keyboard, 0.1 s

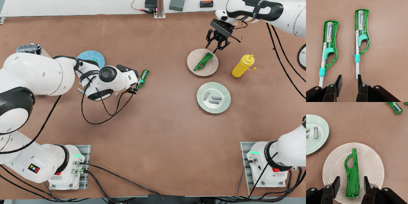R 324 932 649, -36 86 -36, -71 0 70, 51. L -161 979 408, 9 97 21, 92 0 -38, 34. Camera 1050, -2 95 32, 100 2 0

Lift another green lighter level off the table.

L> d2 f2 s1 x1
